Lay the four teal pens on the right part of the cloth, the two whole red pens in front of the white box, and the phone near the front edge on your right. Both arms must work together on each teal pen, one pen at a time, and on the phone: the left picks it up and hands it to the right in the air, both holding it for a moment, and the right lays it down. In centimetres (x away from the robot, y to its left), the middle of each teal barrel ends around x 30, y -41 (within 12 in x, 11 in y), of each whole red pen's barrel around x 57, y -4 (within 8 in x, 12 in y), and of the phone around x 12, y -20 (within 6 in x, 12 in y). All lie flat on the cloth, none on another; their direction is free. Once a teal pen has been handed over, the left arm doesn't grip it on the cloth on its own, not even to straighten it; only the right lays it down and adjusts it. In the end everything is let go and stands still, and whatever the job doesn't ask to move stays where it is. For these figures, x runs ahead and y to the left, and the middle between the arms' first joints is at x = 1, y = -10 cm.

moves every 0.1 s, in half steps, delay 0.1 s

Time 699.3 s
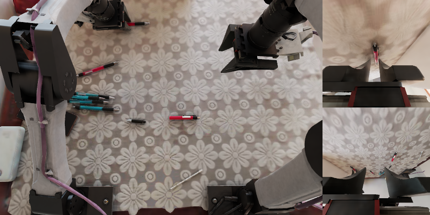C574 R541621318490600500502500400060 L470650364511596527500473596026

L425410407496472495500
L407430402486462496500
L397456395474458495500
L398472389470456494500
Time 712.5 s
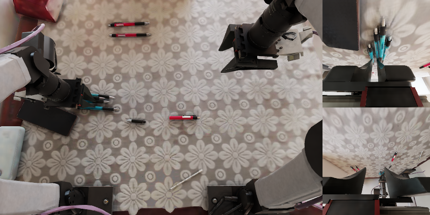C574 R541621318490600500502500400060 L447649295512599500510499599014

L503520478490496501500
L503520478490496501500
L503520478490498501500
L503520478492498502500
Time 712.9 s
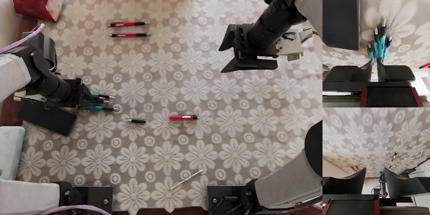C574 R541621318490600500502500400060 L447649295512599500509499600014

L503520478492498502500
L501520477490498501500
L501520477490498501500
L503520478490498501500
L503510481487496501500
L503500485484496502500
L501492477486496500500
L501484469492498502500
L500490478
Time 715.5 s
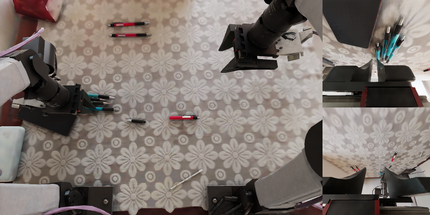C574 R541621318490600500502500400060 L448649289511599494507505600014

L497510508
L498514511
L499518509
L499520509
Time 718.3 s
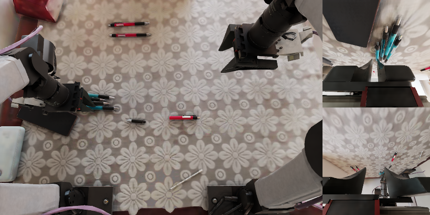C574 R541621318490600500502500400060 L447648291512599495505505600014

L499506512
L497506512
L498504513
L498500513
L499498509
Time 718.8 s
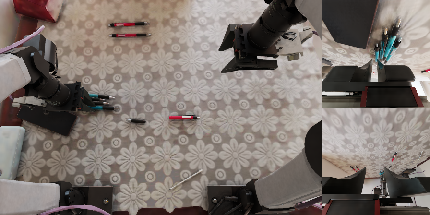C574 R541621318490600500502500400060 L447649291512599493505506600014

L499498504
hold
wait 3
L500500493503498499500
L497498486507496500500
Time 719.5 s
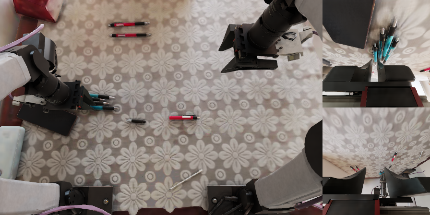C574 R541621318490600500502500400060 L447649292512599494505505600014

L498504484506496499500
L502510479
L504512486
L506514487
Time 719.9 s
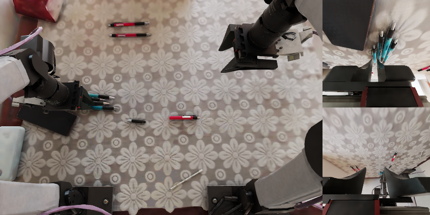C574 R541621318490600500502500400060 L446650293511599498504502600014

L505514489
L506518487
L506516487
L506516484
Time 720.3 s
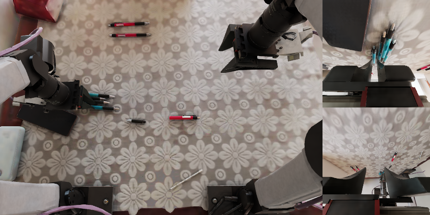C574 R541621318490600500502500400060 L446650294511599499504500600014

L506516484
L506516484
L506516484
L506516484
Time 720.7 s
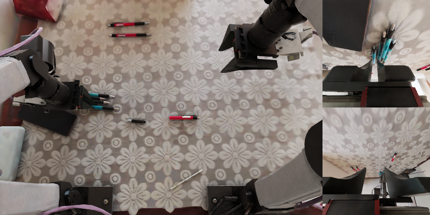C574 R541621318490600500502500400060 L446650294511599500504500600014

L504512486
L504502491
L504502491
L502502489
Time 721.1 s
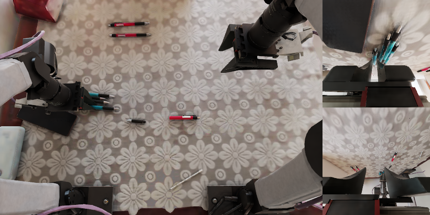C574 R541621318490600500502500400060 L447652293512599499502501600014

L502502489
L501502491
L501502491
L499502490
L499502490
L499502490
L501502491
L501502491497502501486
L499502490497502501486
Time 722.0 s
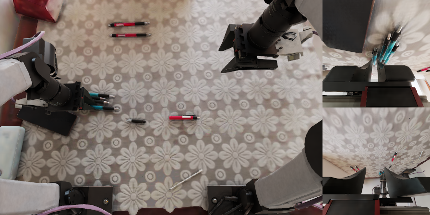C574 R541621318490600500502500400060 L447652293513599499502501600011

L498502492496502502492
L497502493499502502492
L499502494499502502492
L499502494
L498490503
L498478513
L499462519
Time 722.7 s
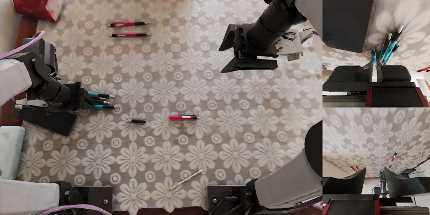C574 R541621318490600500502500400060 L447652292513599497502503600009

L496446538505502503492
L506428552512502503492
L517422554514502504492
R482510505 L551420565515500503492
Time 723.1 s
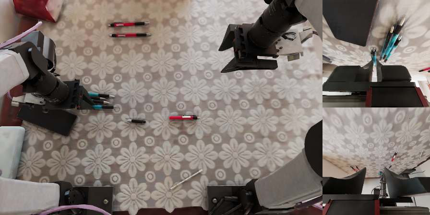C574 R541621318490600500502500400060 L448646292513599491503508600009

R463518509 L576416577515498503492
R441530513 L600426591516494501492
R426540511 L613442594512490501492
R422540508494506501500 L619456589507488500492
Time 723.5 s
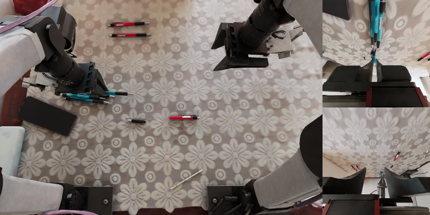C574 R535622320490599503504503400060 L462637301511599494507505600009

R422536506494508501500 L622456588507486500492
R421530503494508501500 L615454586510486499492
R421524503496508499500 L608454584511486498492
R420516504496506499500 L583460567510486499492
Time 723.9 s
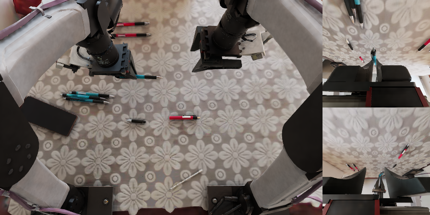C574 R522627321490599501505501400060 L481634312510599493505506600009

R420508512500508500500 L563464557508488498492
R427504512502508501500 L537468539508492498492
R434504509500508500500 L519472532511494498492
R457502510500506500500 L509474523508496498492
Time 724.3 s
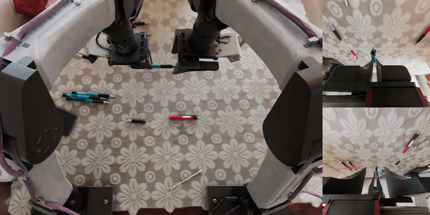C574 R510629321490600500504500400060 L490632317510599494501506600009

R477500509 L507474522508498498492
R493500507 L508474520509500497492
R497500505 L508474520509500497492
R497500505 L506478516508500498492
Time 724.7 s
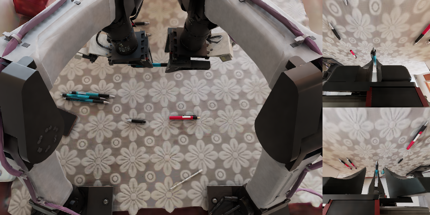C574 R506629322490599501503501400060 L491632318510599495500505600008

R498502503 L505484511506500499492
R498502503 L502492504
L503496499
L501496498
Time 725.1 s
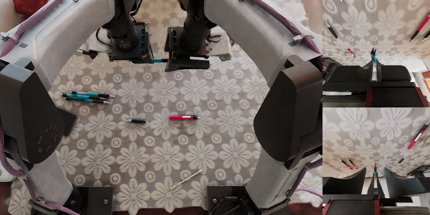C574 R506630323490599501502501400060 L491630320511599498499502600008

hold
hold
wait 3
R500500500501500498460
R500500500501500498460
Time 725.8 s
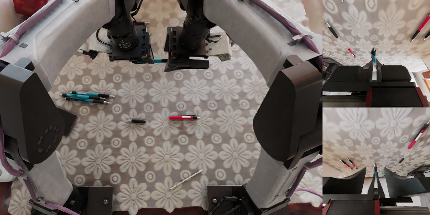C574 R506630323490599501502501400051 L491630320511599497500503600008

R500500500501500498460
R502500501500500500478
R502500501500502500490
R503500499500502500490
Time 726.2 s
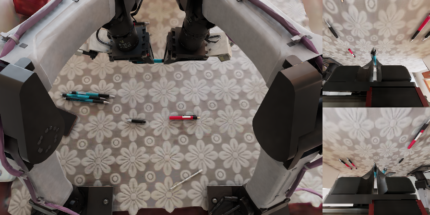C574 R505630322490599500502501400010 L491630320511599497500503600008

R503500499500500500490
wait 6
L500498500501500498523
L500498500501500498523
L500498500500500500517
hold
hold
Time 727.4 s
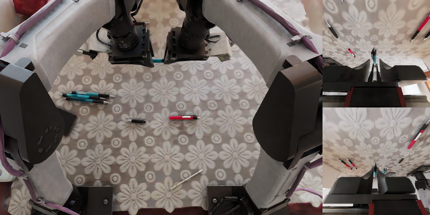C574 R505630322490600500502501400010 L491630320511599497500503600030

hold
R529504500 L474488499
R558508500 L447476496
R605514498 L403488483501506498500
R635508499 L364506474503510499500
R651500497508496503490 L343530458498516499500
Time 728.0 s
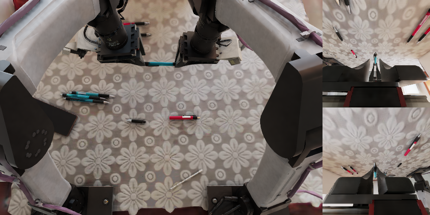C574 R517634322492600497499497400010 L482627319511599498498502600030

R651498497509492504490 L345544452497522501500
R649502493508488503490 L350548448496526499500
R648508490508486503490 L352544445498528499500
R648508490508484503490 L351542446499528497485
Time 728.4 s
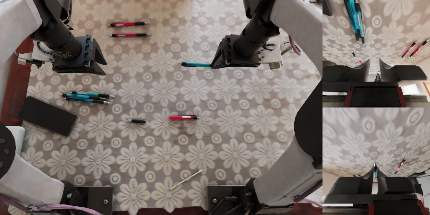C574 R544637322491600498495497400010 L455632314511599498501502600030

R648510490506484502490 L352542445499528497485
R647514492506484502490 L374546452499528497491
R646522497503484502490 L394550453498528499500
R620532503503486502490 L439566462495524497500
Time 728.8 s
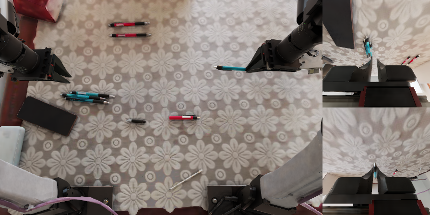C574 R569639320489599500496499400010 L430636308511599500507499600015

R595538506504486501490 L471584468491518496500
R555546503504486501490 L494574469486514496500
R535552509506488499490 L501554469486508496500
R519546508503492499490 L499536476489506498500
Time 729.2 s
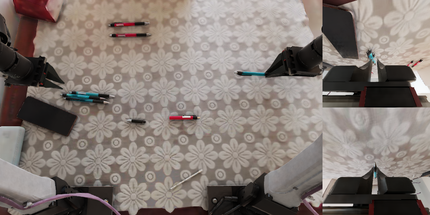C574 R584646320489599500499500400010 L425642307511599500515498599015

R507542497 L499532480491504496500
R503532492 L499530480491502496500
R502524489 L499530480489502498500
R503518492 L501526481492500497500
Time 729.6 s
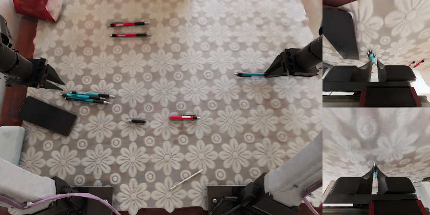C574 R585650322489599502501502400010 L425644306512599499516499599015

R503516492 L499518487
R503516492 L497508493
R503516492
R501514491
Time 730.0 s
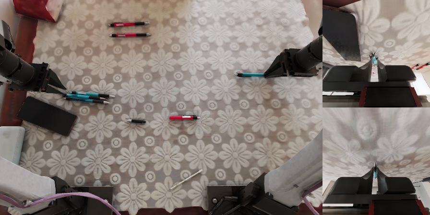C574 R585650321489599501501502400010 L425646304513599497516501599015

R502508494
R501504498
hold
hold
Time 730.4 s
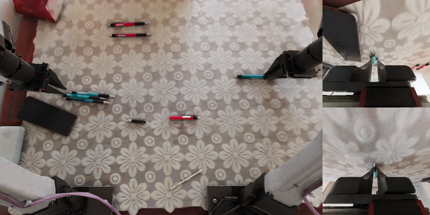C574 R585651321489599501502501400010 L425646304513599497517501599015

hold
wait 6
R499502497500500500524 L492502497499498512500
R499500497500500500524 L484504492502494523500
R499500497498500499519 L480502487503492531500
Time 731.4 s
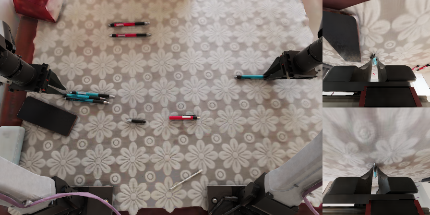C574 R585651320488599501502501400023 L424648303510599496516502599015

R500500500500500500500 L500500500500500500500
L500500500500500500500
L503500507
L504498505
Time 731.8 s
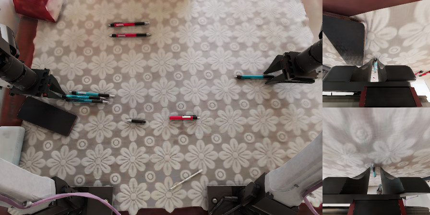C574 R585651320487599500502501400032 L422650301505600495515504599015

L504498505
L504498505
L504498505
R500498500 L498486506506498513500
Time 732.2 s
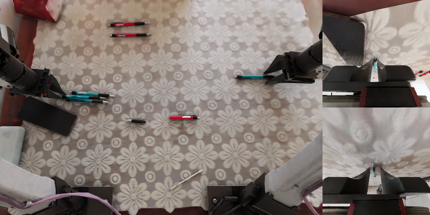C574 R585651320487599500502501400032 L422650301505600495515504599015

R500496500501500496500 L494474506509494526500
R500496500 L492482504508494524500
L494486506508496517500
R502470511 L493498507505496511500
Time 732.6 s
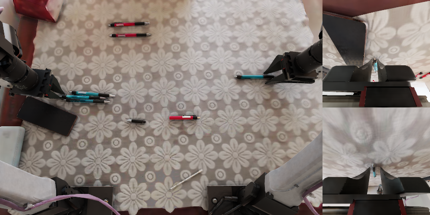C574 R585651320487599500502501400032 L421650302498600497514503599015

R503444521 L497502505503496507500
R507432526503500495500 L498500511504498505500
R510424535512500493500 L499502509
R504440529511500495500 L501502506
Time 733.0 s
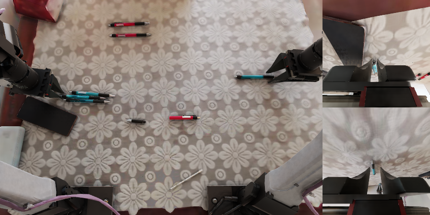C574 R586648319487599496502497400033 L420651303495600499513502599015

R501452527512500496500 L502502504
R499460526512500496500
R499462523511500498500
R499462523511500498500
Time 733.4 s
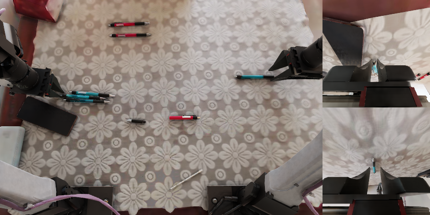C574 R587646320488599496502496400033 L420651303495600499513501599015

R498462525511500498500
R497466522511500498500
R496474514508500498500
R494478508507500500500
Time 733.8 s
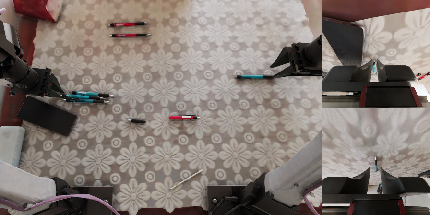C574 R587644322489599498502498400033 L420651303495600499513501599015

R497478508507500500500
R498482506
R499490504
hold
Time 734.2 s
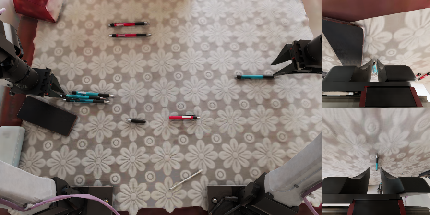C574 R587642323490599501502501400033 L420651303495600499513501599015

hold
hold
L503498499501498503506
L502496497499498502506
L511498498
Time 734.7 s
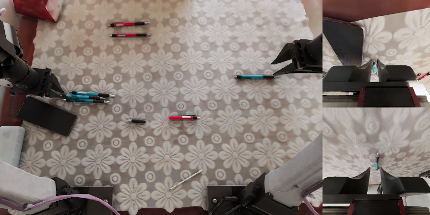C574 R587641323489599501502502400033 L420651303495600499512501599018

L521498497
L532498495
L539498492
L541498489
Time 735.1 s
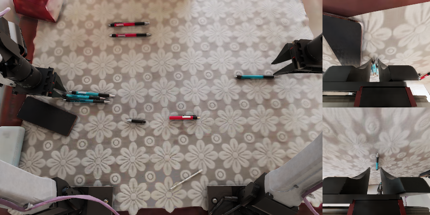C574 R587641323489599501502502400033 L422651304494600499512502599020

L539498488
L528498490
L518498491
L511498491
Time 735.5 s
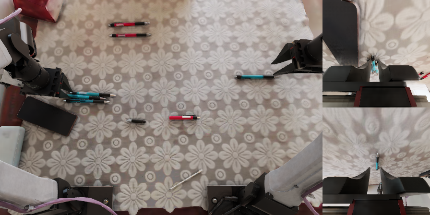C574 R587641323489599501502502400033 L427651303493600499512502599020

L508498491
L508498491
L508498491
L507498493
